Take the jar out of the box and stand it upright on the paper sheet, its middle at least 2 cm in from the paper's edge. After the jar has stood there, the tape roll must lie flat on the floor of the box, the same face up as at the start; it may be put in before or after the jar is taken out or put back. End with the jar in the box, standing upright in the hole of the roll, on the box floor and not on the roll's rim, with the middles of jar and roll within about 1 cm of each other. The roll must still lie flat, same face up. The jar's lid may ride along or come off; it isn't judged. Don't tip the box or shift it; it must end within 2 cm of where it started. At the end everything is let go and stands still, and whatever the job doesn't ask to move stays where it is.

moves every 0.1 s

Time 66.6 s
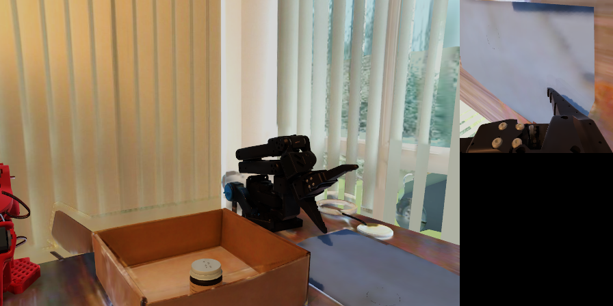C509 R547557401531582453451557566115

R496491497500499504460
R492482494499498507460
R487481487498498510460
R483484484498498513472
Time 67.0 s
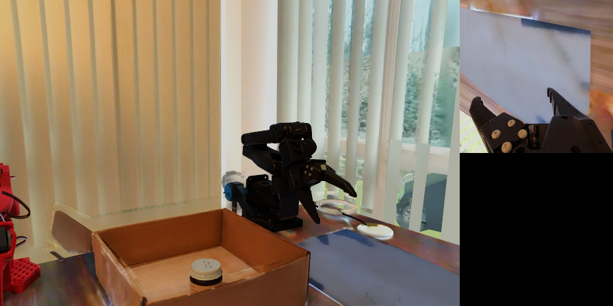C509 R544552399523585454443551565074

R480487481499499513484
R479488478499498513493
R477491476501497513500
R476492474503497512500
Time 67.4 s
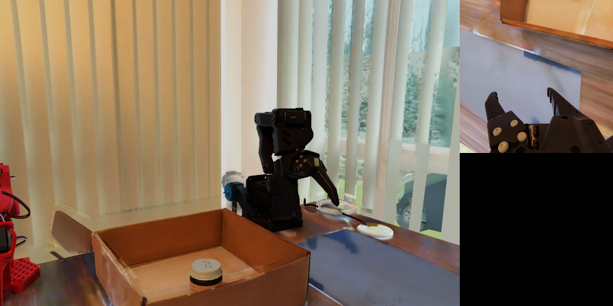C509 R535548390508589455432537563058

R486495484501498507500
R484496485502498506500
R477497480504496509500
R483497484502498506500
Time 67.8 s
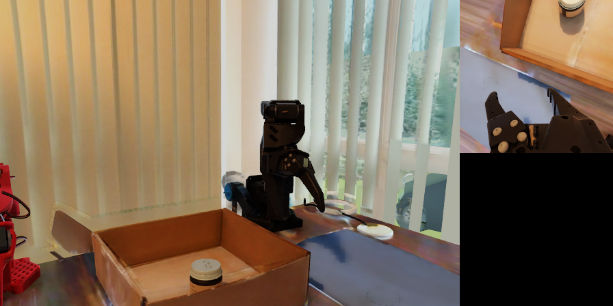C509 R526546382498592461425524561058

R482499485502497505500
R474499481504495507500
R480499485503497505500
R480500486503497504500
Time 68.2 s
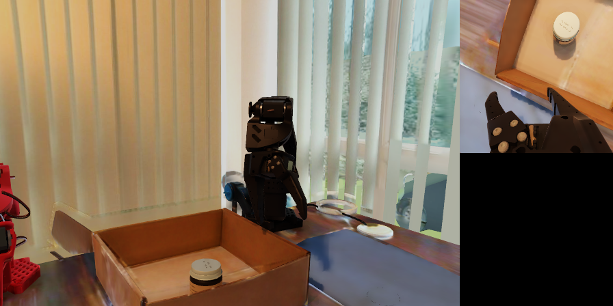C509 R517546375493593465420516558058

R474502484506495505500
R481501489504497503500
R483501491504497502500
R477503489505495503500
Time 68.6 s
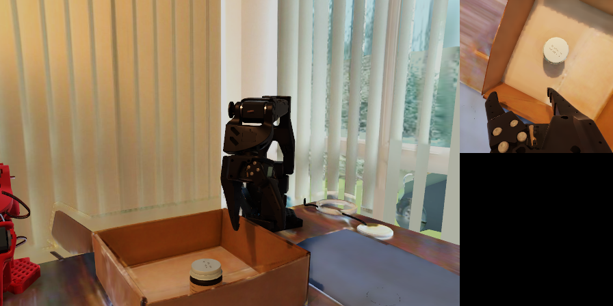C509 R509547370491595471416508554058

R473505488505496503500
R478504490504496502500
R487502494503497501500
R489503496502498501500
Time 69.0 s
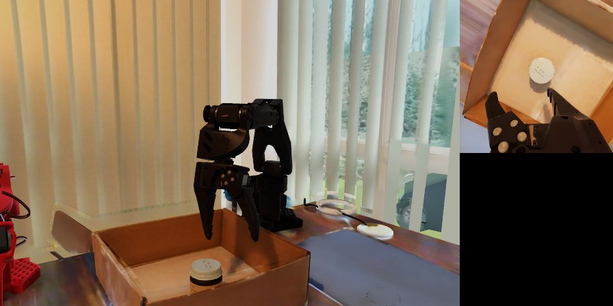C509 R501549367490597476413503550058

R488504496503498501500
R489505497503498500500
R494502497
R495503498501499500500
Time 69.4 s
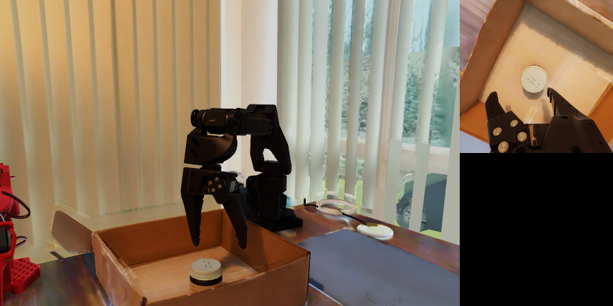C509 R497551366490597478412501548058

R495504499
R495505499501499500500
R495505498501498500500
R495505499502498500500
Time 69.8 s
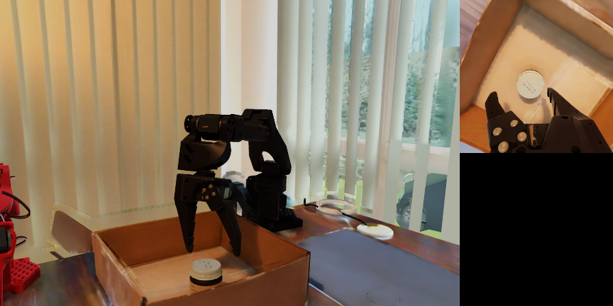C509 R495553365490598480411500546058

R496504499
R498501500
R500500500
hold
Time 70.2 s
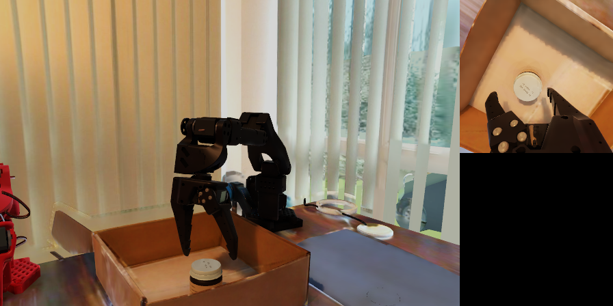C509 R494554365490598481411500546058

hold
R500506500501499499495
R501513500503499499495
R501511499
R500508498
